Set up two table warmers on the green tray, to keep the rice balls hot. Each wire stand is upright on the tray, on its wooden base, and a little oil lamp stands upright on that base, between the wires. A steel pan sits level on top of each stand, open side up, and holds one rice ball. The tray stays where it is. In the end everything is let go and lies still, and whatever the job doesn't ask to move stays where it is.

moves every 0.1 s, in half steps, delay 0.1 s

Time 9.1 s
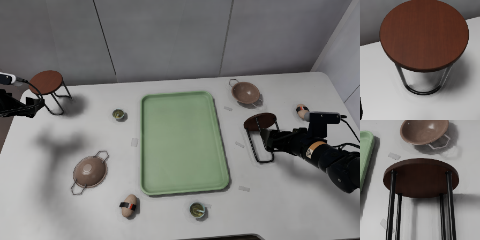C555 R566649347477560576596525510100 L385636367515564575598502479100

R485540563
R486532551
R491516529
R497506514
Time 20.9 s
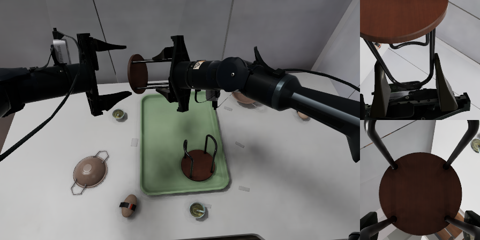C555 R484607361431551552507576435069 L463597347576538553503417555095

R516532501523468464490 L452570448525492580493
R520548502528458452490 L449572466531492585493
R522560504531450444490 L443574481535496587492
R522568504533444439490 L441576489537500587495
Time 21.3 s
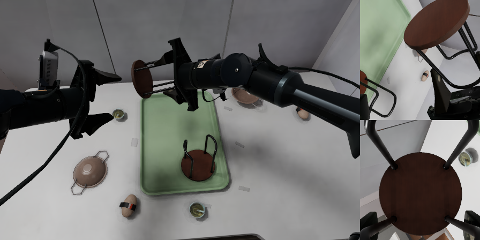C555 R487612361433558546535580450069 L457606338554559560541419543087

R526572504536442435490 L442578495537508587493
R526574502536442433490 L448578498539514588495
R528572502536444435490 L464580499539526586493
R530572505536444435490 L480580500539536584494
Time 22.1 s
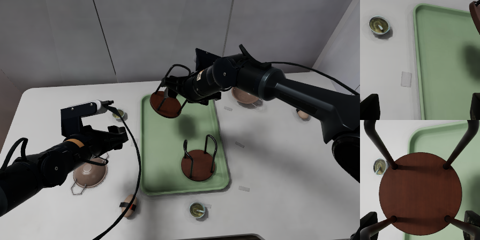C555 R496633363456582537590540519069 L454634333523567571597477491070

R522572502533448441490 L592582454527582540500
R522574500529452444490 L606578439524586530500
R516578499520464458490 L613566417521588518500
R510578499514474471490 L617556401517590509500
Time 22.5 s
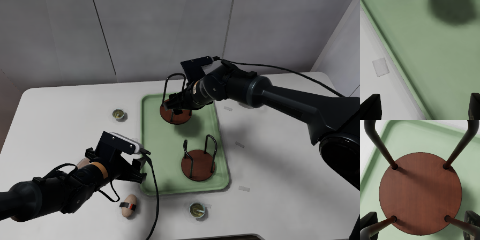C555 R500643363470586541588509547069 L470648323541566563584499446069

R506556499507486483490 L608540385514586499500
R502534498503492490490 L601528372511584493500
R500518498501496494490 L587516371507574487500
R498512498 L577508376503566484500
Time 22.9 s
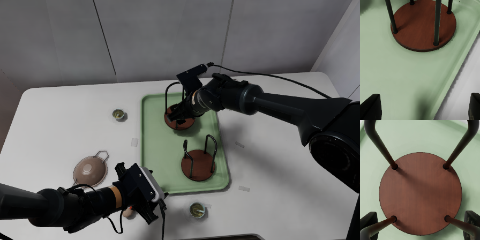C555 R501648363472587542586502552069 L487654304567563540550503413069

R498512498 L566512411501546484500
R498512498 L561520445501530488500
R498510498 L538514475501516492500
R498506498 L523502494503506492500
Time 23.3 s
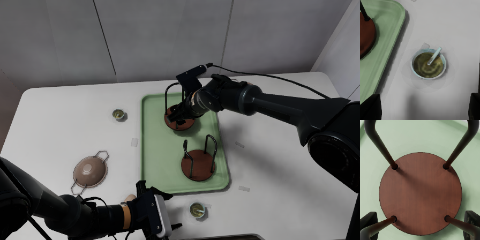C555 R500649362473587542585501553069 L496658292577560524530501404069

R500504498 L512496503502500494500
L508494503
L506496502
L506496502
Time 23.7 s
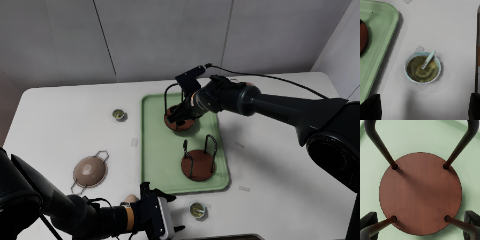C555 R500650362473587542585501553069 L497658292577559524530501404069

L506496502
L504496502
hold
hold
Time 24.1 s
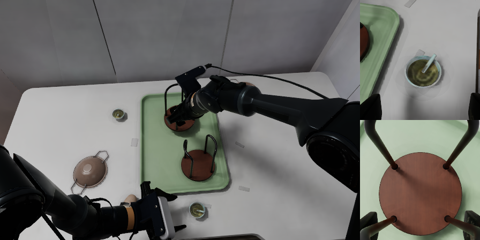C555 R500650362473587542585501553069 L498657292578557525530501405069

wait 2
R504520502 L518518506
R508540503 L537534513
R508546505 L551544518
R508542505 L555544519
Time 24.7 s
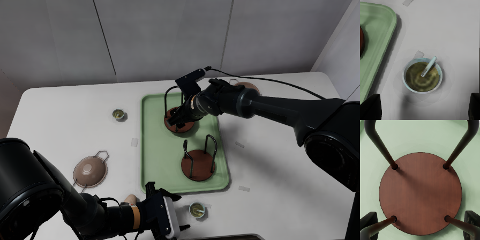C555 R500654362473587541584501554069 L503662294578558524529501404069

R506522504 L547538516
R505508506 L539530513
R505500506500502502526 L521518508
R505500506500502502526 L510508503
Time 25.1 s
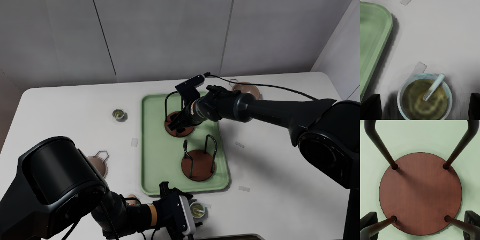C555 R500657362472587541584501554074 L510668296578558525530501405069

R508502505500502500520
R508504503
R508504501
R506504499
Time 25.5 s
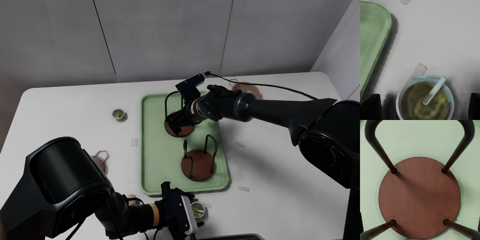C555 R500657362472586542584501554094 L510668296578558525530501405069

R506504499
R504504496 L500498500500500498461
R502504496 L500498500500500498461
R502502496 L500500500500500500476
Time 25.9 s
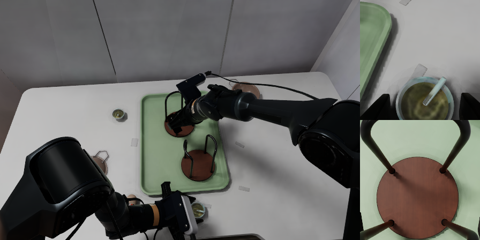C555 R501657363472586542585501553094 L510668296578557525530501405042

R502502498 L498502500498500500489
L498502500498500502489
L498502500500500502489
hold
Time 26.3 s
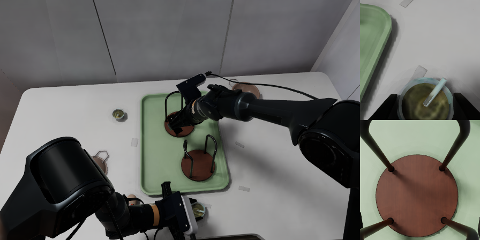C555 R501657362473587542585501553094 L510668296578557525530501405042

R507452491504500504500 L499466506502500498490
R511404483509500509500 L501430510502502496490
R546412482506500504500 L477436540500502498490
R574442484500496500500 L448462566496504504490
R612494501495494494489 L426488594496506506490
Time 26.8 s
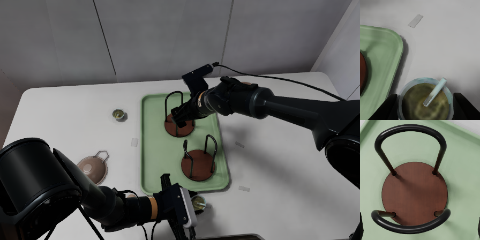C555 R507643361470584545585502553094 L507659302579556525529501404042

R635524517493494491489 L421494608500508504490
R644528530497492494484 L429498602502508502490
R643520538500490496489 L438506593500508502490
R639510544502490498484 L472518566498506504490
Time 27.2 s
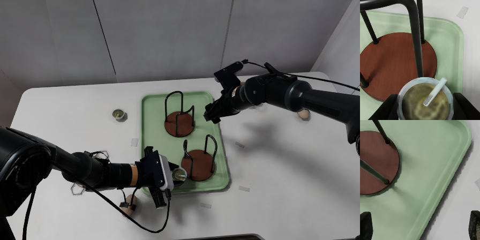C555 R531648364472587540584501555074 L495658321580556523526502404042

R637506546504490498489 L502522544498504504490
R637508542502490498492 L512518521
R635510544502490500500 L507510507
R621514546502490500500 L504506498
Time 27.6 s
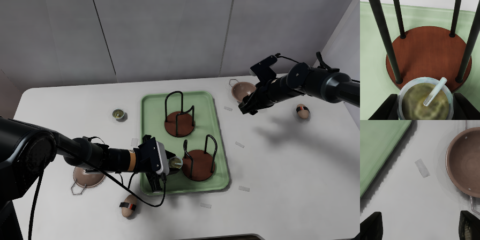C555 R555649372471587540582500558061 L495661327579557522525502403042

R607516543502490500500 L502504496
R565528540502492500500 L502504498
R531538535502494500500 L502504498
R508530523
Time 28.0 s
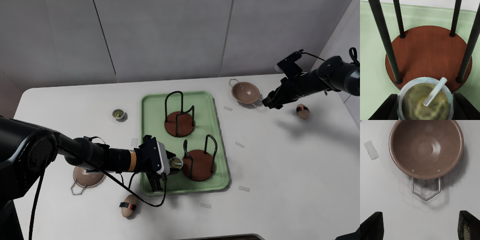C555 R570652377470587540580500560060 L495661327579557522525502403042

R499516514
R497504512
R497498512
R499498512
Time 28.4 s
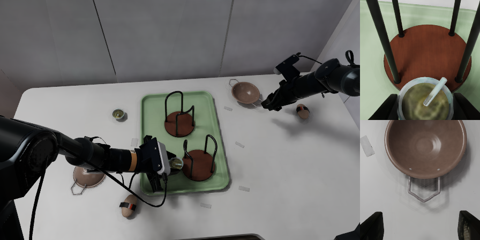C555 R570655378469587538579501561060 L496661327579557521525502403042

R499500510
R498500506
hold
hold
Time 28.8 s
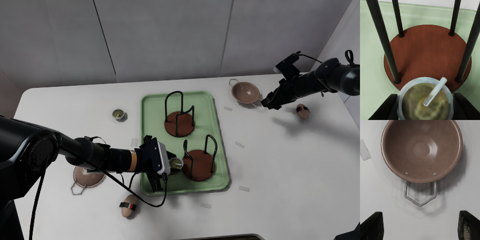C555 R570655380469587540579500561060 L496661327579557521525502403042

hold
L516508501
L530516503
L540516505
L539512511
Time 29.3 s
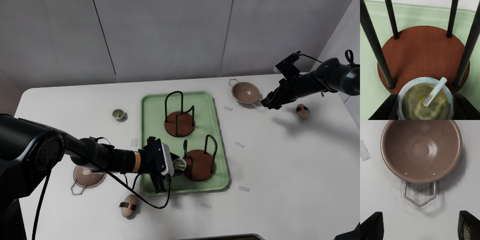C555 R570655380469587540579500561060 L500663326579558520524501403042

L525510512
L513510509
L503508506
L501502506
